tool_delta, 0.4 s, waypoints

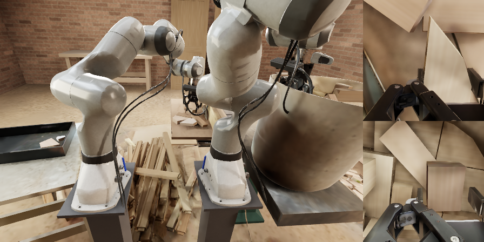R 458 270 702, 0 100 1, -25 -1 97, 64. L 86 504 1112, -9 98 -16, -94 -3 33, 60. Camera 599, 2 46 89, 100 -4 0

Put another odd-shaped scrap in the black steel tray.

R501501414500500500503 L530529433501495497460
